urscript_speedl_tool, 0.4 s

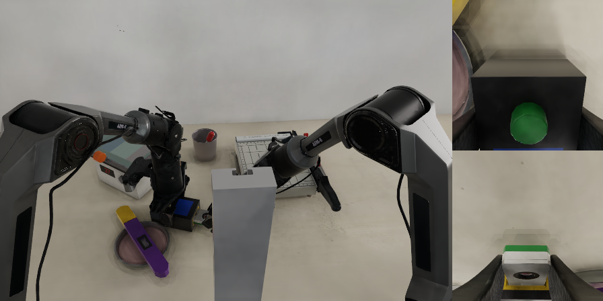R -34 608 530, -56 81 17, -28 1 -96, 34. L -125 612 556, 0 100 1, 25 -1 97, 64. Camera 603, 0 62 79, 100 0 0

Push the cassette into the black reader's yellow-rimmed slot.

speedl(in_tool([-0.037, 0.005, 0.003, -0.01, -0.07, -0.04]), a=5) # right
rq_move(186) # right
speedl(in_tool([-0.036, 0.000, -0.003, -0.02, -0.05, 0.04]), a=5) # left
rq_move(109) # left
